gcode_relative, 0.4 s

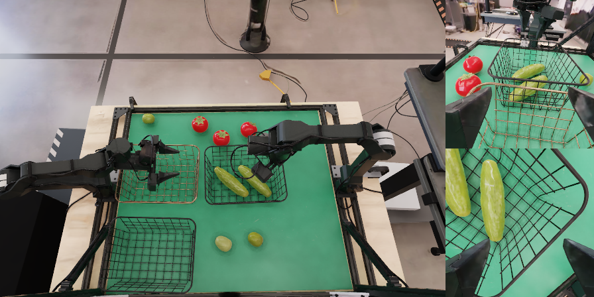R 40 -164 163, 11 -2 -99, 67 -74 9, 75. L 46 173 172, 3 -97 -25, -99 -6 8, 80. Camera -309 12 1033, 43 0 -90, -2 -100 -1

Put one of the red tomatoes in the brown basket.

T1 G91 G1 X13.0 Y-46.7 Z26.9 A8.3 B-6.2 C-0.1 S79.8
T2 G91 G1 X37.9 Y-44.8 Z0.7 A7.2 B1.0 C-3.0 S79.8
